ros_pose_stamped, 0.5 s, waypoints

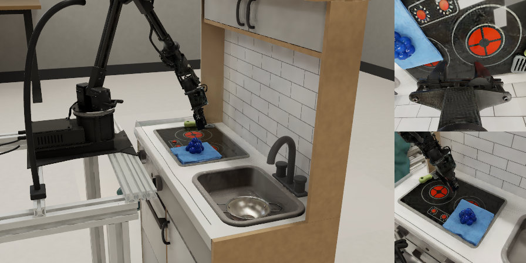R 300 90 103, 27 -20 -94, 33 94 -10, 41. Camera -100 -1027 513, 31 89 -34, 95 -33 1
pose: {position: {x: 0.2999, y: 0.0898, z: 0.1027}, orientation: {x: 0.159, y: 0.972, z: -0.079, w: 0.154}}
gripper: {position: 0.0406}

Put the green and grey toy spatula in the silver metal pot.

pose: {position: {x: 0.2985, y: 0.1816, z: 0.1082}, orientation: {x: 0.131, y: 0.969, z: -0.035, w: 0.207}}
gripper: {position: 0.0407}
